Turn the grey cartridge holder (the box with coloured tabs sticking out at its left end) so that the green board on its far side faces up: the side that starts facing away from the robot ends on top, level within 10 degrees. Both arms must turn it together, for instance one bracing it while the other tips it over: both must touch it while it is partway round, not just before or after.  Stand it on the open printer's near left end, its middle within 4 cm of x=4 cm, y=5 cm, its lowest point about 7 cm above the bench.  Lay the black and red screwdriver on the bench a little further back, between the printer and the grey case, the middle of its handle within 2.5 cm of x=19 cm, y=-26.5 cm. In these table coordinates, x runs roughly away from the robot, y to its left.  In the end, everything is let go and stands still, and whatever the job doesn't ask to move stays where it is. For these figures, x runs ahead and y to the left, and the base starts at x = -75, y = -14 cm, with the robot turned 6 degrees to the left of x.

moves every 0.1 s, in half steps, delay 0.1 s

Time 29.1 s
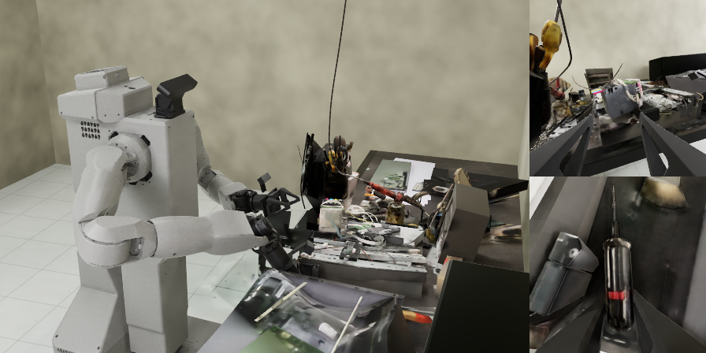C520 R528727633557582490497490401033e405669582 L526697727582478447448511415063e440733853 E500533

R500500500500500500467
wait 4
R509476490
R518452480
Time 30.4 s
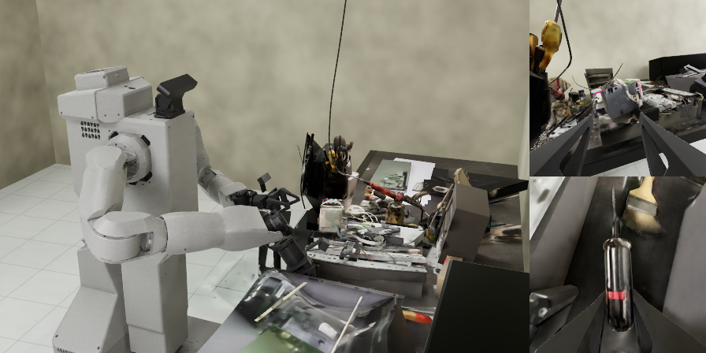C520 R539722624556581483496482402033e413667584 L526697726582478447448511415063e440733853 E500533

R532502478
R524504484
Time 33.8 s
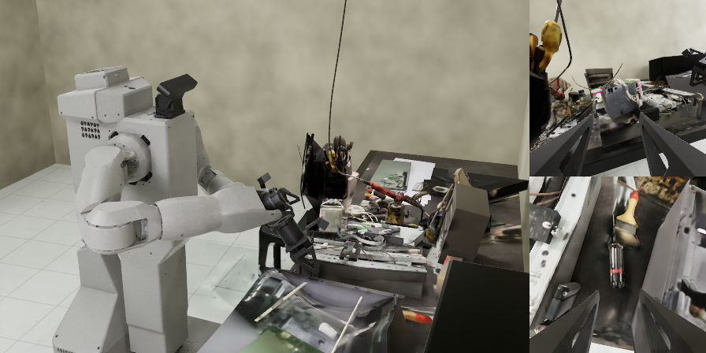C520 R537704623557580481496480402054e410661583 L526697726582478447448511415063e440733853 E500533

R498502496
hold
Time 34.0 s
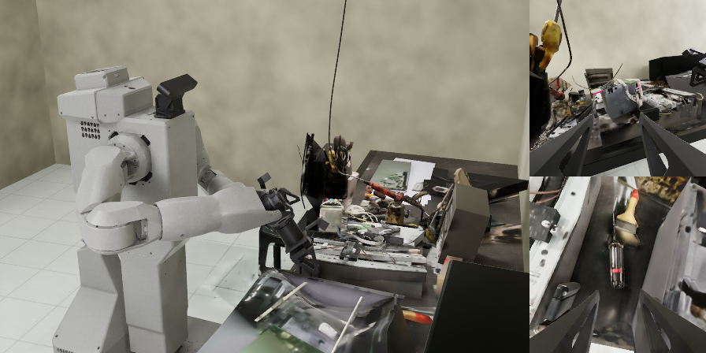C520 R537704623557580481496480402054e410661583 L526697726582478447448511415063e440733853 E500533

hold
hold
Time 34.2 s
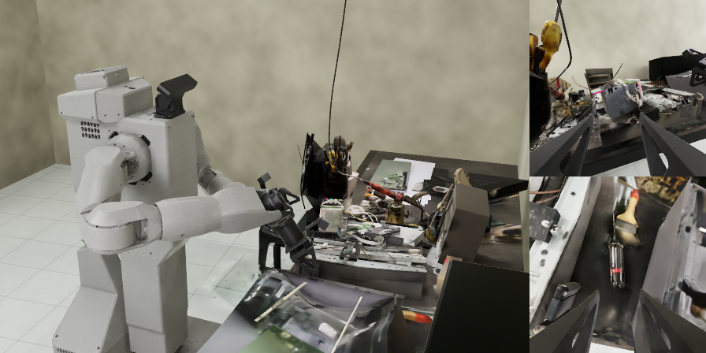C520 R537704623557580481496480402054e410661583 L526697726582478447448511415063e440733853 E500533

hold
hold
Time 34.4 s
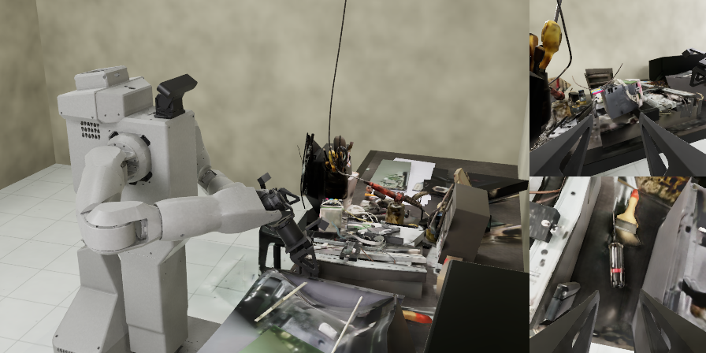C520 R537704623557580481496480402054e410661583 L526697726582478447448511415063e440733853 E500533

hold
hold
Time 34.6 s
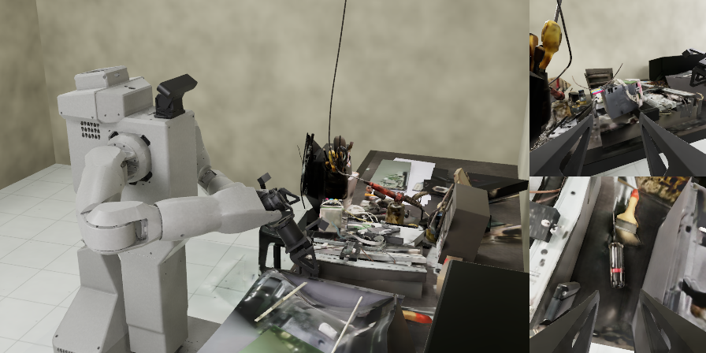C520 R537705623557580481496480402054e410661583 L526697726582478447448511415063e440733853 E500533

hold
hold
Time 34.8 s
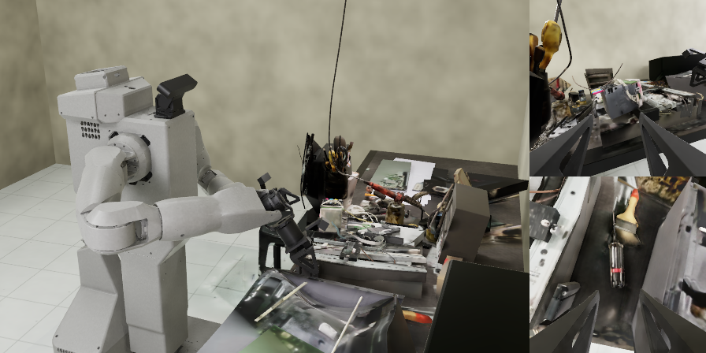C520 R537705622557580481496480402054e410661583 L526697726582478447448511415063e440733853 E500533

hold
hold
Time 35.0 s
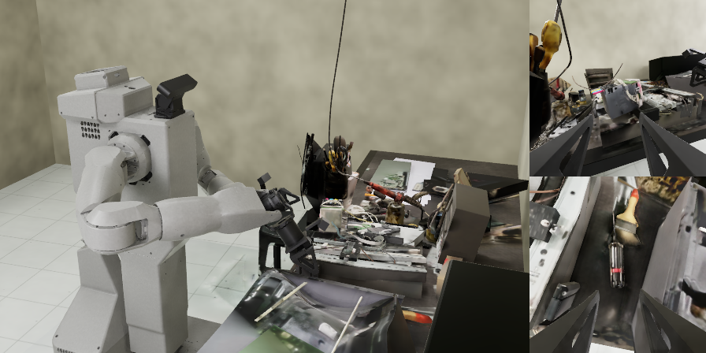C520 R537705622557580481496480402054e410661583 L526697726582478447448511415063e440733853 E500533

done
